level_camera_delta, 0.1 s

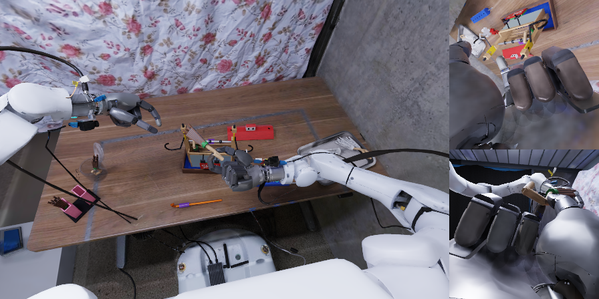R -28 528 353, -60 -77 22, 66 -32 68, 7, tips -40 -147 232, -41 -164 235, -20 -140 138, -1 -141 133, 16 -150 128. L -205 509 426, 56 73 -38, -3 48 88, 40, tips -87 137 214, -87 191 218, -43 153 124, -25 150 119, -9 162 112. Camera 878, 0 83 57, 100 0 0

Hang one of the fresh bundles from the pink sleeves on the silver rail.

R500500500500500500493t500500500i500500500m500500500r500500500 L474516487515496507502t500500500i500500500
